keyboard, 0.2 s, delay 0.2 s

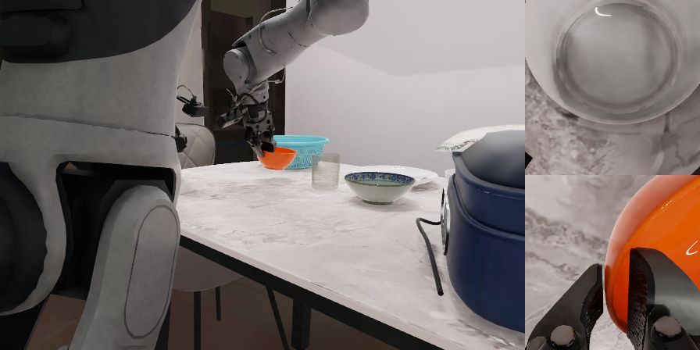R 2 139 1057, 14 95 27, 70 -29 65, 12. L -239 133 985, 22 97 -5, -26 1 -97, 96. Camera 222, 0 18 98, 100 0 0

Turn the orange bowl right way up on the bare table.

R> f10 k1 l1 x12 L> f11 s1 i1 j3
